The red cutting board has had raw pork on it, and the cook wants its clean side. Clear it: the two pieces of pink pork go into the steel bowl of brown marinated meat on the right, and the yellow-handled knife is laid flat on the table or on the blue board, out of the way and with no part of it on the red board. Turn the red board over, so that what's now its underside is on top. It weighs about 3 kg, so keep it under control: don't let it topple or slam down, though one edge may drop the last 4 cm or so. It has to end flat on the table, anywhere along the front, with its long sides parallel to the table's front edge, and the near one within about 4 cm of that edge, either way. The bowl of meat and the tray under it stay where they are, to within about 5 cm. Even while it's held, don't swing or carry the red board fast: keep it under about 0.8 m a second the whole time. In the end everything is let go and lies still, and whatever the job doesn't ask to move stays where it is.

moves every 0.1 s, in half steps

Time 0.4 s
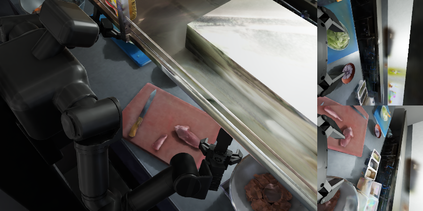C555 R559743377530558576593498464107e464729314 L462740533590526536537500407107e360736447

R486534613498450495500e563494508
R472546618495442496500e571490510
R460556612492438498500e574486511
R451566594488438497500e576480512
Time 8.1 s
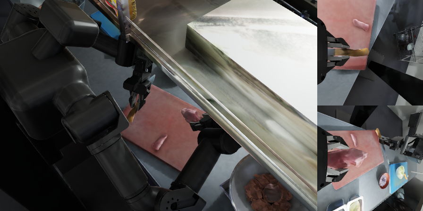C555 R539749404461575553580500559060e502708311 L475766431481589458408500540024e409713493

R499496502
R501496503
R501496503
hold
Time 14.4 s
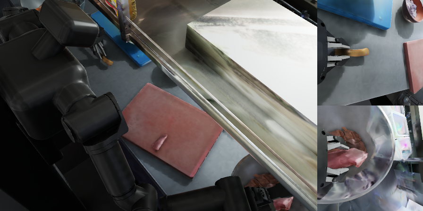C555 R605772328565575513516503401060e490720315 L423790531532589467428500430024e350706494

R509562500504512500490 L503528499
R509554504504508500490 L504518497
R507536503 L504510497
R502524505 L502506496
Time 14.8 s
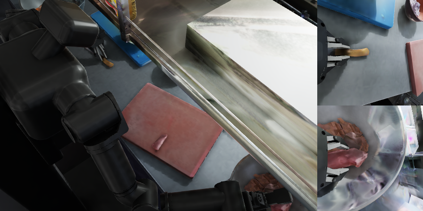C555 R607782327565575511510505401060e490723319 L423793531532589467429500430024e353708494

R502510505500500500521 L501502498500502500529
R502504505500500500521 L499502497500502500529
R502500505501500498518 L500504496500500500524
R500502504500500500505 L500504496500500500508
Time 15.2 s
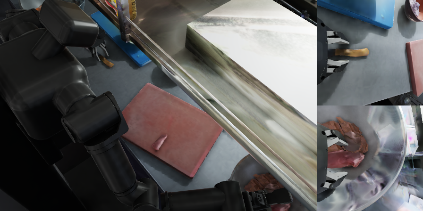C555 R607782327566575511510505401079e491723319 L424793531532589467428500430051e353708494

R498504504 L500502496
R498502504
R498502504
hold
R475482506490492497500 L500482500
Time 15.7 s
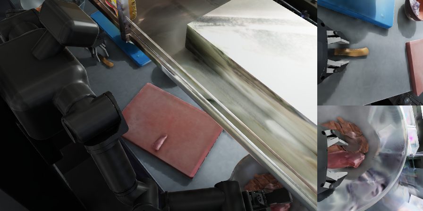C555 R606782328566575510511504401079e489723318 L424793530532589467428500430052e352708494

R451462510479486497500 L501464498
R430448511471482495500 L502446501
R421442513469480494500 L504440497
R415440515468480493500 L505436494
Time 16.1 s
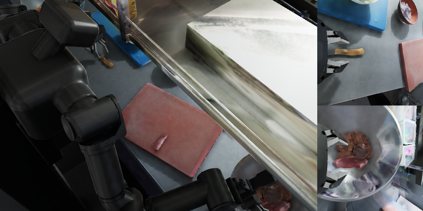C555 R595772331567574505522487403079e479724312 L425785529532589467428500430052e348703495

R414440512466480493500 L507436490
R425446513469482494500 L509444486
R434452508473484496500 L511452487
R462472504486490498500 L505472494
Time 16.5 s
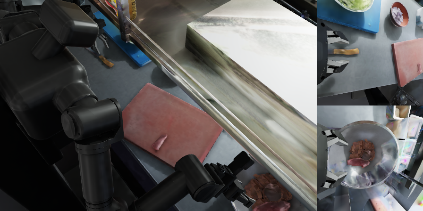C555 R579760334570571498533465413079e469721304 L427773526532589467428500430052e344697496

R489490499 L500488500
R500500496
L500496504
L502496505
L502496505
